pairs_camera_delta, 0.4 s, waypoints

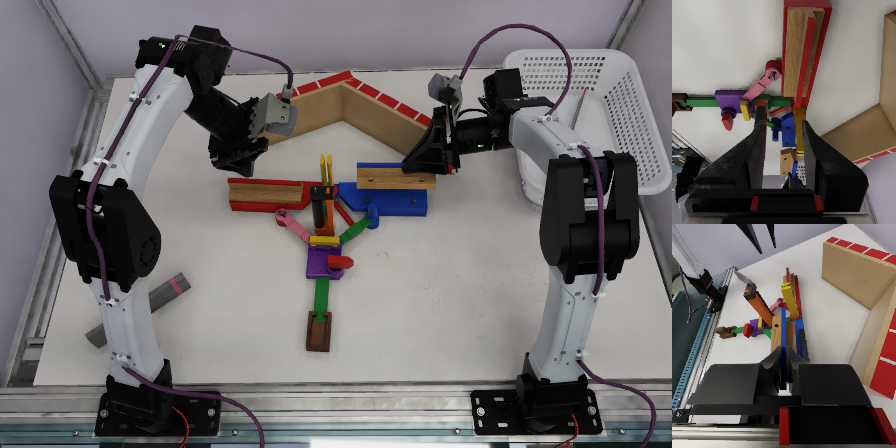R 125 -107 968, -97 11 22, 8 -69 72, 8. L -145 -107 938, 53 42 74, 4 -88 47, 38. Camera 929, -3 -50 -87

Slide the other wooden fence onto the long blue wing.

R: position x=-3 y=+15 z=+26 rotation rx=-0.3 ry=-2.2 rz=-0.6 grip=-8 | L: position x=+1 y=+0 z=+0 rotation rx=-0.1 ry=+0.4 rz=-0.4 grip=+1
